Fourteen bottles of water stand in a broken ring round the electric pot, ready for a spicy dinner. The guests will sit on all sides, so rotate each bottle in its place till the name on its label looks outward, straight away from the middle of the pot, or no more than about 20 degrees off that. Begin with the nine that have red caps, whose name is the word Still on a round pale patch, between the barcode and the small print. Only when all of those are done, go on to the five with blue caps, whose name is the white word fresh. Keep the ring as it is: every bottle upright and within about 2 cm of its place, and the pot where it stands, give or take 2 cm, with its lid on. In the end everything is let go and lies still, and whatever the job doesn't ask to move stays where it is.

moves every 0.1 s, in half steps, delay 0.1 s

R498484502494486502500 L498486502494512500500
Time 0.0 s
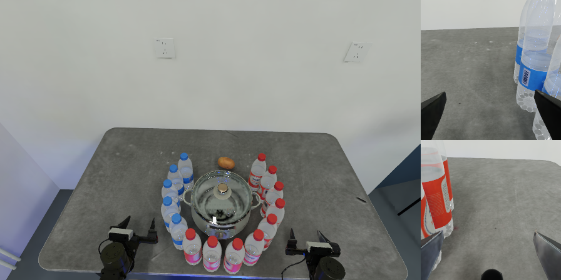C546 R587697325507528596600498493088 L439694335509524597600501490088

R498470504490472503500 L498472504488524503500
R485434515482440501500 L505438514482554507500
R477410525476416497500 L509420522474576509500
R474394535475400491500 L512406529473590513500
R474400535475396487500 L512408531473594517500
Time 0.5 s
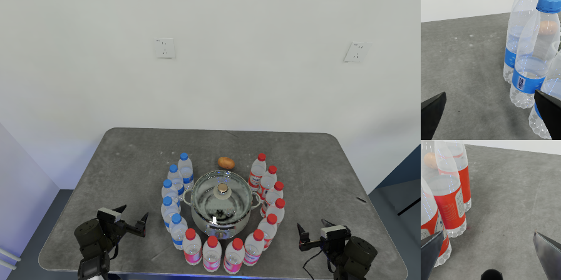C546 R589681330470546584594499534088 L436680340541543581589499455088

R476410535475398483500 L508416532475592523500
R478414531475402483500 L508420530477590525500
R477436519481424487500 L511440517483570519500
R480456507485444491500 L510462505487550515500
R486480495490470497500 L510484493488526507500
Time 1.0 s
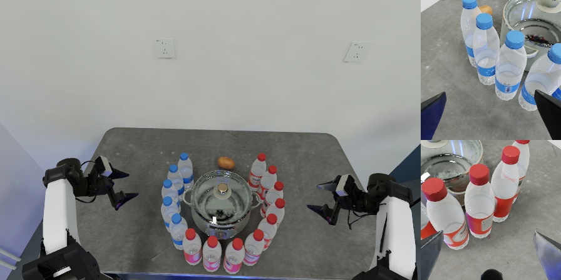C546 R588662340436564543554497584088 L435662350567563540550502413088

R489496491492488502500 L508496492494512500500
R491502490494496504500 L506500492496504498500
R494500496 L504500496
R494500496 L504500498
R494500496 L504500498
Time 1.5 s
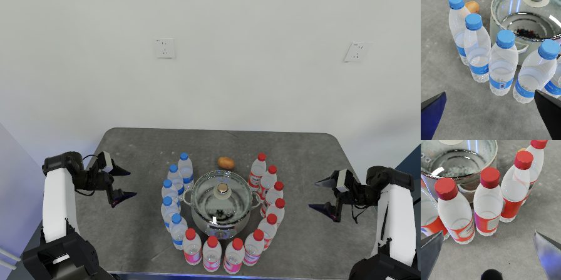C546 R587661340434565538549499587088 L435662350568565535546501411088

R494500498 L504498498
R496498500 L504498498
hold
hold
hold
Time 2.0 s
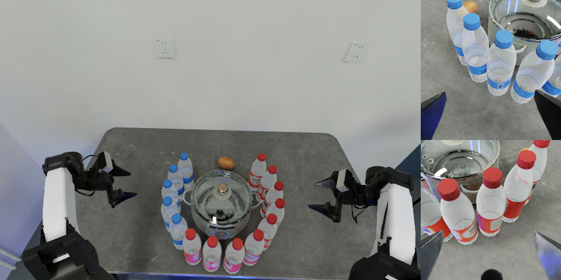C546 R587661339433565537549500587088 L436662349568565534545500411088

hold
hold
hold
R490504493496516492465
R479506483489532485465
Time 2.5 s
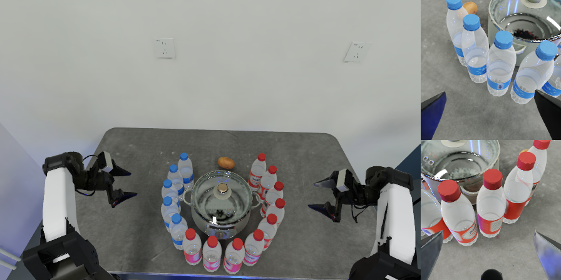C546 R585661339434565538551501586075 L436661349568564535545500411088

R450502469483558477479
R432502460479578473500
R419500452473592475500
R423502450469600478500
R425510450467606482500
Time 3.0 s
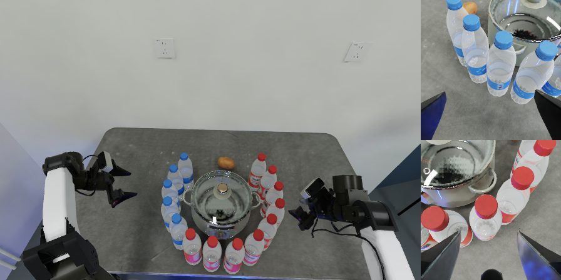C546 R564661325470583547584500554054 L436661349568564535545500411088

R427508448469608484500
R427508450471606490500
R425510450474602493500
R440508459480578501500
R452506471486554507500
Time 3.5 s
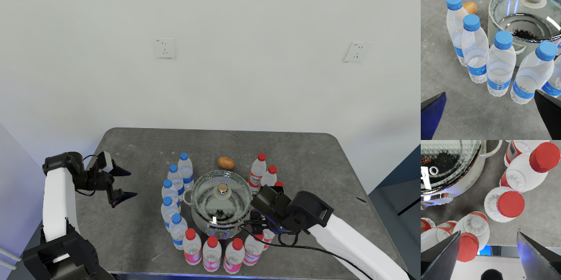C546 R542664312505596528600498491054 L436661349568564535545500411088

R479500489496528506500
R494498500502514502500
R504496508506506498500
R505496510506504498500
R505496510506502498500
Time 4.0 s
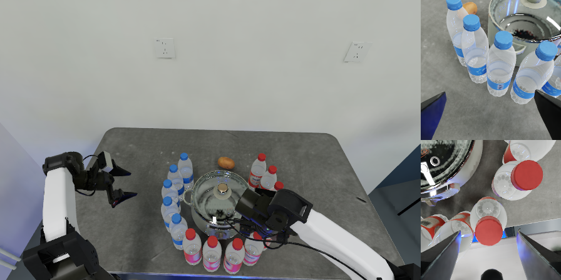C546 R538665309504597522598500479054 L436661349568564535545500411088

R505496510506502498500
R505498510506502498500
R504498508
R502498506
R502500504
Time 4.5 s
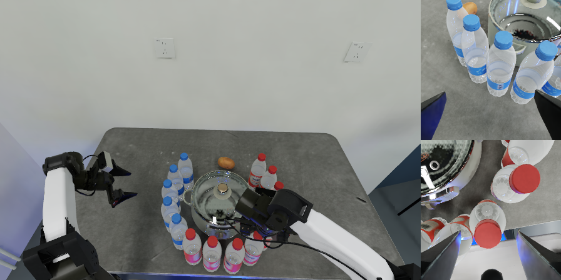C546 R539664310506597524598500479054 L436661349568564535545500411088

hold
hold
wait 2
R496514502504504500494
R492528506506508500494
R492528504504506500492
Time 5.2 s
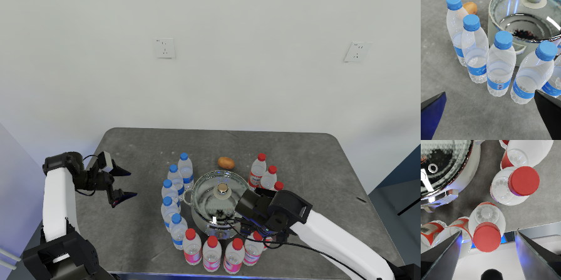C546 R539667311507596526597499476049 L436661349568564535545500411088

R494522502502502502495
R496510500502500502478
R496502500502500502480
R498500500500500500489
R498500500500500500494
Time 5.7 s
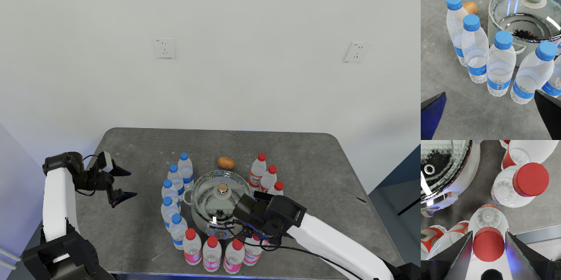C546 R538670311507596527597500475031 L436661349568564535545500411088

R498500498500500500494
R498500498500500500494
R498500496498482498504
R500500496496462498500
R495502490494438500500
R491504484490422503500
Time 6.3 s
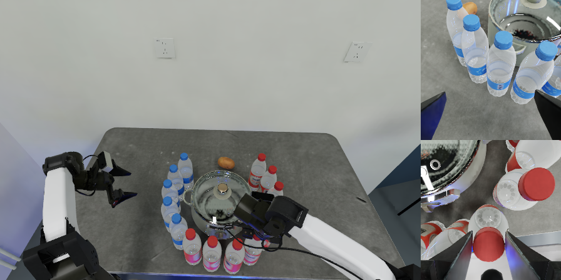C546 R538670311502596528600499493031 L436661349568564535545500411088

R489502487492412502500
R489502491496410502500
R490500493498410502500
R490500495500412502500
R490500497500430502500
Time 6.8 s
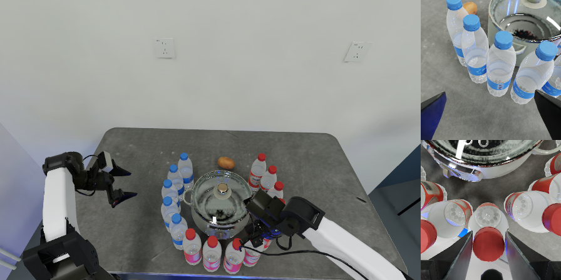C546 R538670310486597522584500555031 L436661349568564535545500411088

R490500495500446502500
R492500494498470502514
R494500494498486504513
R494498494498494504509
R494500496498496504500
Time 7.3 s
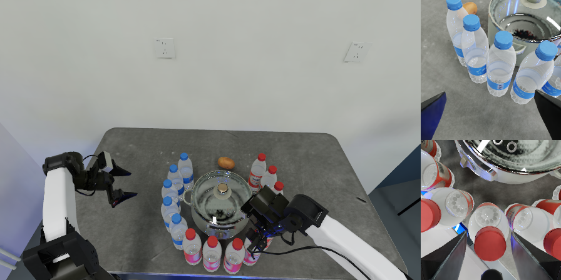C546 R538670310482597519570499572043 L436661349568564535545500411088

R494498496
R494498496
R504482498498518500500
R514466499498538496500
R525466511502564492500
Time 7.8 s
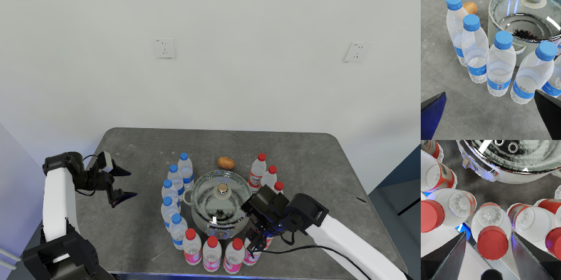C546 R537667310482597519575501566043 L436661349568564535545500411088

R533476518504582492500
R548484533504592494510
R559490545502594498510
R565496549504592498506
R563500547504590498500
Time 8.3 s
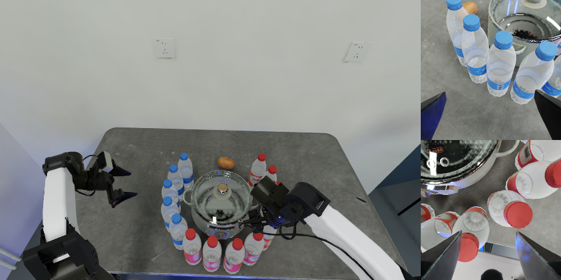C546 R547663318501597526600498505052 L436661349568564535545500411088

R542506534500566500500
R525508523498544502500
R511504509500520502500
R506500502500508500500
R502500500
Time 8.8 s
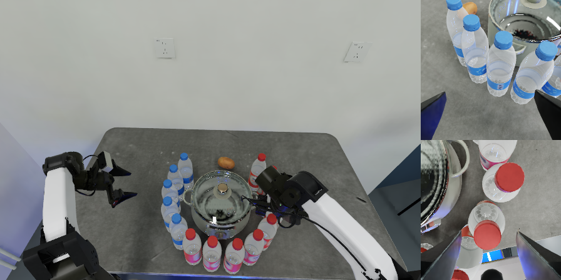C546 R552664323508597524596499474053 L436661349568564535545500411088

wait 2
R498514502502506502495
R492528504504508502495
R492528504504506502492
R496522504504502502495
R500510504504502500478
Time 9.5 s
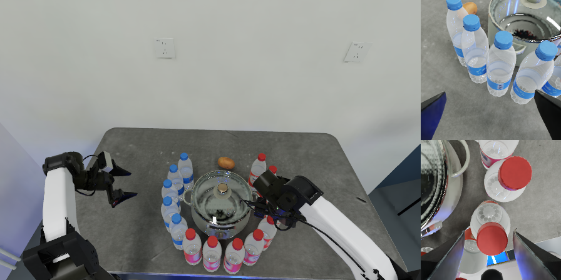C546 R551669323507597525596501470044 L436661349568564535545500411088

R500502502502502500480
R500500502502500498489
R500500502502500498494
R500500502502500498494
R502500502502500500494
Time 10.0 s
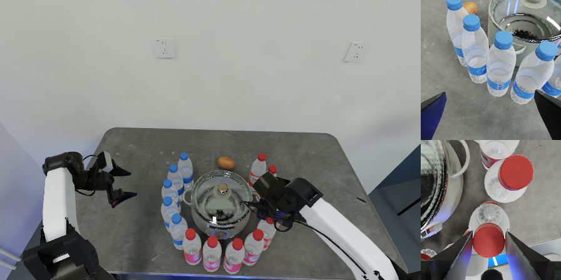C546 R551670323507596526595501470031 L436661349568564535545500411088

R500500498498482498504
R496502496496462498500
R494502494496438500500
R491502490496422502500
R490502493498412502500
